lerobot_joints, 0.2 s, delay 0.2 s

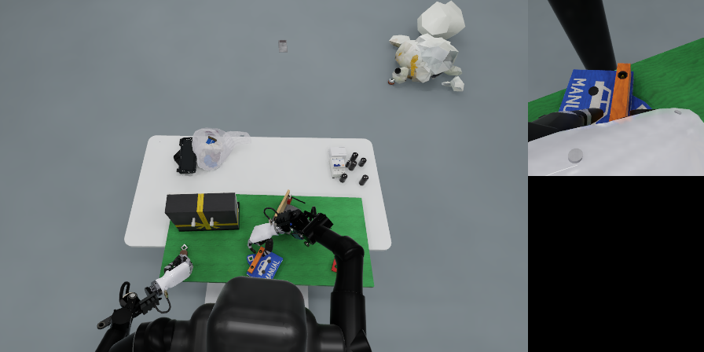R joints 82 -7 -32 55 -73 11 40, 308 2 98, -77 19 -60, 33 94 -13, 28, tips -56 113 185, -63 166 203, -63 120 151, -83 124 141, -103 129 132. L joints 26 36 -76 -87 -126 41 14, 272 324 66, 63 19 -76, 18 -98 -11, 39, tips 36 109 188, 38 183 198, 43 126 147, 64 131 139, 85 135 132. Camera 34 -18 1286, 47 1 -88, 4 -100 1
{"right_j1.pos": 81.6, "right_j2.pos": -7.3, "right_j3.pos": -32.2, "right_j4.pos": 54.9, "right_j5.pos": -72.6, "right_j6.pos": 10.6, "right_j7.pos": 40.5, "right_grip.pos": 31, "right_thumb_x.pos": -55.8, "right_thumb_y.pos": 113.0, "right_thumb_z.pos": 185.3, "right_index_x.pos": -62.7, "right_index_y.pos": 166.1, "right_index_z.pos": 203.5, "right_middle_x.pos": -63.1, "right_middle_y.pos": 119.7, "right_middle_z.pos": 150.6, "right_ring_x.pos": -83.2, "right_ring_y.pos": 124.5, "right_ring_z.pos": 140.8, "right_little_x.pos": -103.4, "right_little_y.pos": 129.3, "right_little_z.pos": 131.8, "left_j1.pos": 26.5, "left_j2.pos": 36.1, "left_j3.pos": -75.7, "left_j4.pos": -86.9, "left_j5.pos": -125.5, "left_j6.pos": 41.5, "left_j7.pos": 13.6, "left_grip.pos": 43, "left_thumb_x.pos": 35.5, "left_thumb_y.pos": 109.4, "left_thumb_z.pos": 187.9, "left_index_x.pos": 38.1, "left_index_y.pos": 183.5, "left_index_z.pos": 198.2, "left_middle_x.pos": 43.0, "left_middle_y.pos": 126.4, "left_middle_z.pos": 146.6, "left_ring_x.pos": 64.4, "left_ring_y.pos": 131.3, "left_ring_z.pos": 139.4, "left_little_x.pos": 85.4, "left_little_y.pos": 134.8, "left_little_z.pos": 132.2}

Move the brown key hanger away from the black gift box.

{"right_j1.pos": 86.6, "right_j2.pos": -16.6, "right_j3.pos": -25.8, "right_j4.pos": 74.3, "right_j5.pos": -81.5, "right_j6.pos": -2.7, "right_j7.pos": 24.0, "right_grip.pos": 70, "right_thumb_x.pos": -56.6, "right_thumb_y.pos": 105.5, "right_thumb_z.pos": 187.8, "right_index_x.pos": -61.4, "right_index_y.pos": 177.6, "right_index_z.pos": 203.5, "right_middle_x.pos": -63.1, "right_middle_y.pos": 119.7, "right_middle_z.pos": 150.6, "right_ring_x.pos": -83.2, "right_ring_y.pos": 124.5, "right_ring_z.pos": 140.8, "right_little_x.pos": -103.4, "right_little_y.pos": 129.3, "right_little_z.pos": 131.8, "left_j1.pos": 26.5, "left_j2.pos": 36.1, "left_j3.pos": -75.7, "left_j4.pos": -86.9, "left_j5.pos": -125.5, "left_j6.pos": 41.5, "left_j7.pos": 13.6, "left_grip.pos": 48, "left_thumb_x.pos": 35.5, "left_thumb_y.pos": 109.6, "left_thumb_z.pos": 187.9, "left_index_x.pos": 38.1, "left_index_y.pos": 183.5, "left_index_z.pos": 198.2, "left_middle_x.pos": 42.9, "left_middle_y.pos": 126.4, "left_middle_z.pos": 146.4, "left_ring_x.pos": 64.4, "left_ring_y.pos": 131.3, "left_ring_z.pos": 139.4, "left_little_x.pos": 85.4, "left_little_y.pos": 134.8, "left_little_z.pos": 132.2}
